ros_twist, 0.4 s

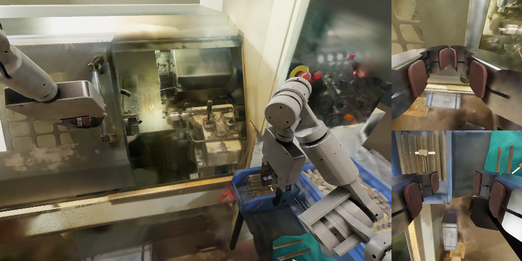R 497 -300 170, 4 -13 -99, -98 -17 -1, 76. L 585 356 438, 66 22 -72, 28 -96 -4, 20. Base. Camera 58 1 806, 80 0 -60, 0 -100 0

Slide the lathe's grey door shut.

right_twist: {linear: {x: -0.009, y: -0.002, z: -0.007}, angular: {x: 0.00, y: 0.03, z: 0.02}}
right_gripper: {position: 0.075}
left_twist: {linear: {x: 0.017, y: -0.060, z: -0.001}, angular: {x: -0.04, y: -0.01, z: -0.08}}
left_gripper: {position: 0.020}
cmd_vel: {linear: {x: 0.000, y: 0.000}, angular: {z: 0.000}}
